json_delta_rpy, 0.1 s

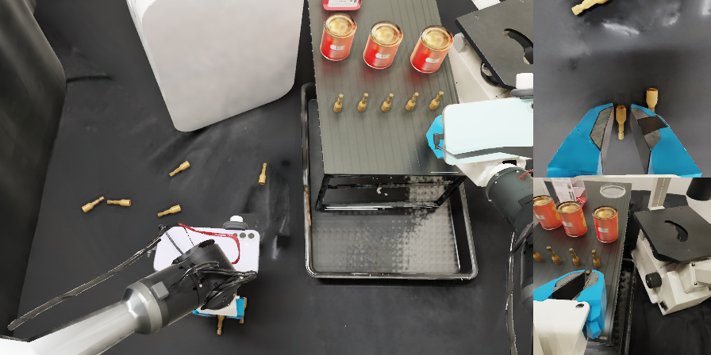R 446 -324 201, 83 4 -56, 5 -100 0, 8. L 165 46 12, 1 0 -100, -8 -100 0, 19. Camera 47 -20 886, 40 -1 -92, 1 -100 2

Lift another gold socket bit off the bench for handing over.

{"right": {"position": {"x": 0.0, "y": 0.7, "z": 0.0}, "grip": 0.14}, "left": {"grip": 0.02}}
